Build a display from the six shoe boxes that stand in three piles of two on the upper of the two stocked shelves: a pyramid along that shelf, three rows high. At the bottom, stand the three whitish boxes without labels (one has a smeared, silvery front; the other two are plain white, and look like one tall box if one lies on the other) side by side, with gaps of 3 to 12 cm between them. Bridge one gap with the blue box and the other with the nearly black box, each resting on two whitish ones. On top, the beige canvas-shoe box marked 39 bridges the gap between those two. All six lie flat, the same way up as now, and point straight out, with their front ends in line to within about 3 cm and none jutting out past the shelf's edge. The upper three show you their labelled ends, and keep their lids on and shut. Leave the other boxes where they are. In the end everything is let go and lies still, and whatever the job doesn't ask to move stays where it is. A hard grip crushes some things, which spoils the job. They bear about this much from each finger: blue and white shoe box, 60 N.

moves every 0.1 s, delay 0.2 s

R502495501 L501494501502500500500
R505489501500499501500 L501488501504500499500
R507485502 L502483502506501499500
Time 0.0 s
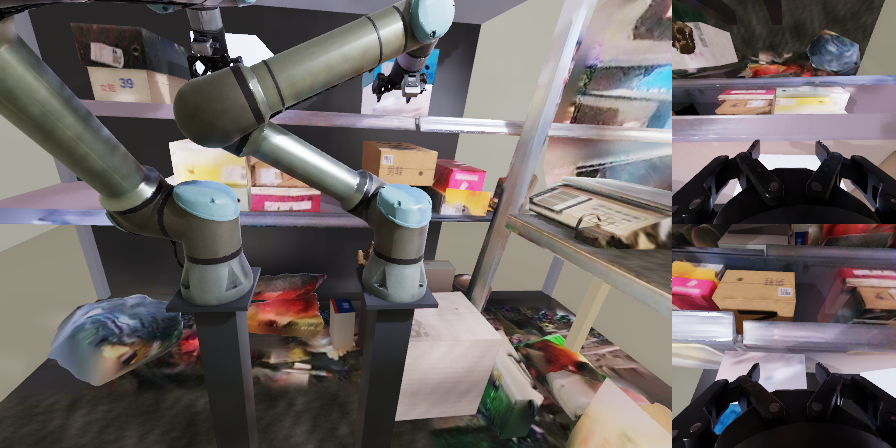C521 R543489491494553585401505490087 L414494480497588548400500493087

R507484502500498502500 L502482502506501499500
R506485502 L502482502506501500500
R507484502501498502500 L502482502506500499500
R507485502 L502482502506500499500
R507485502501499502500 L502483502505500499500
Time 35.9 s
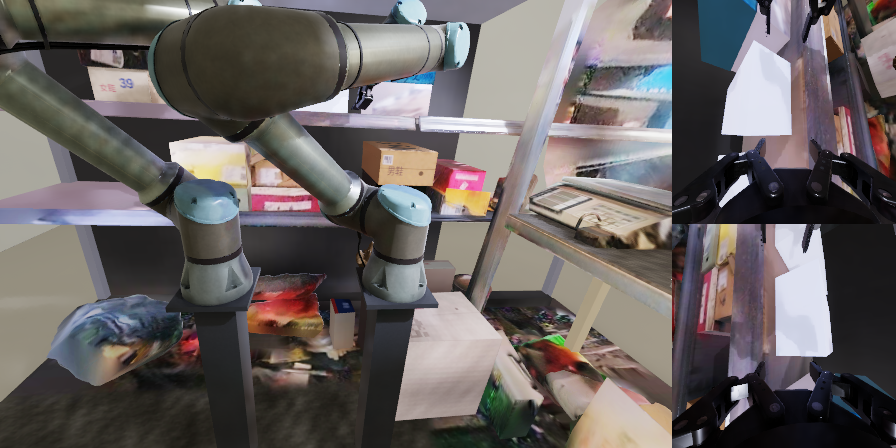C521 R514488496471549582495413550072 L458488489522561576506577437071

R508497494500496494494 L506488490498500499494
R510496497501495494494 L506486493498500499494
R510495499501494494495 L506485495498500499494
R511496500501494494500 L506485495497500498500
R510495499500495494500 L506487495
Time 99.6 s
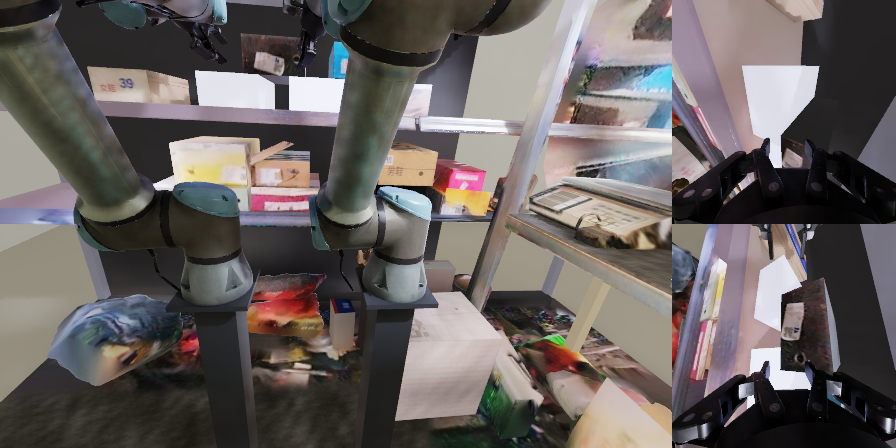C521 R470463491463552577492416553059 L415463485535548580498414552059

R485505497501497500500 L484503497502500503500
R486505498 L484503497
R485504498500498501485 L485503498502500502484
R485504498500498501485 L484503497501500502484
R485504498501497501485 L484503497502500503485
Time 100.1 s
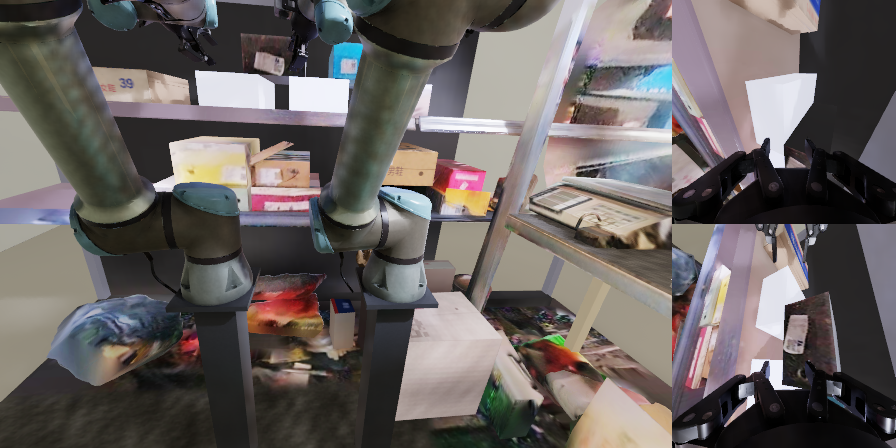C521 R464465489460551576490415552059 L408465484534547581501413550059

R485504498501497500500 L483504497
R485505498 L484503498502500502500
R485504497500498500500 L484504498
R485503497501497501500 L484502497502500502500
R486503498501497501500 L485503497502500502500
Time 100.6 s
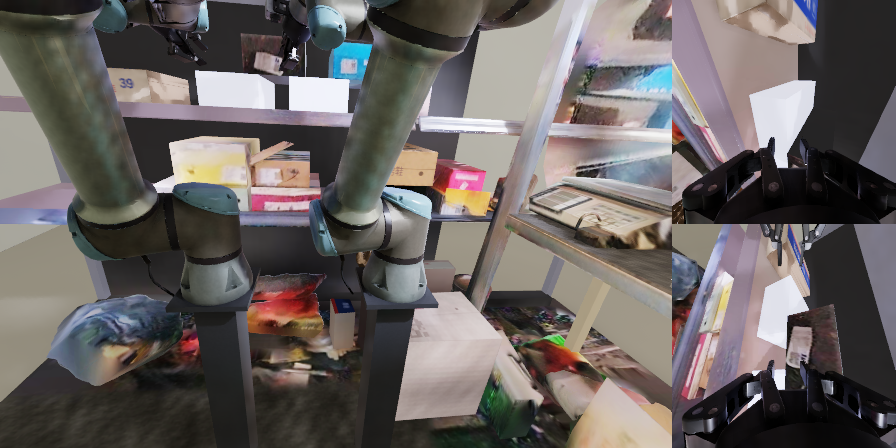C521 R457467489457550575489414551044 L401467483532546583504412548043

R485505498501498501494 L485502497502500502494
R485505498500499500494 L485503498501500502494
R484505498500498500494 L483504498501500502494
R484505499 L483503498
R484503499501498501500 L484503498502500501500
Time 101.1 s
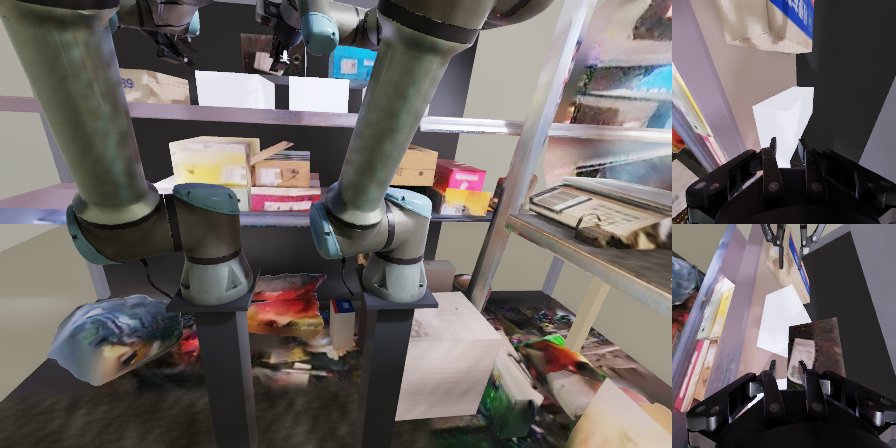C521 R450468488454548574488414549038 L394468481531545584506411546038

R485503498 L484503498502500501500
R485504498501498502500 L484503498
R486505498 L485504498501500502500
R486505499 L485503499
R485505498499499501500 L485503499
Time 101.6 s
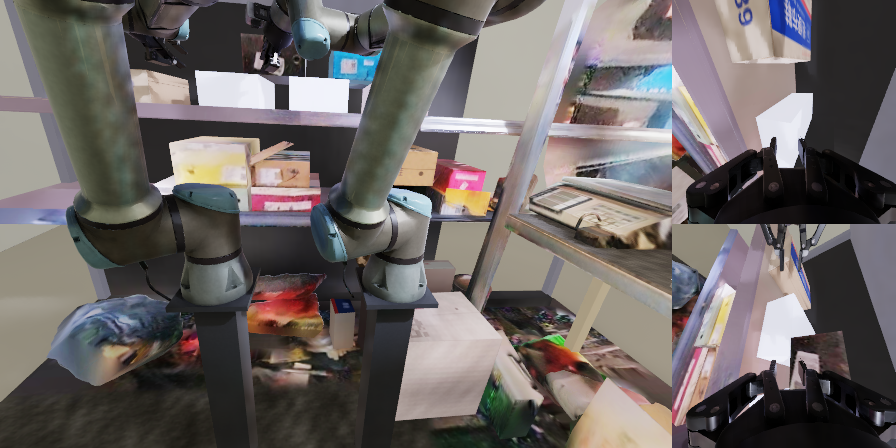C521 R443469487451547573488413548038 L386470480530544585508410543037

R484504498 L483503499501500501500
R484503498500498501500 L484503498
R484503498 L484503498502500501500
R485503499500498501500 L484503499
R484504498 L484503499502500501500
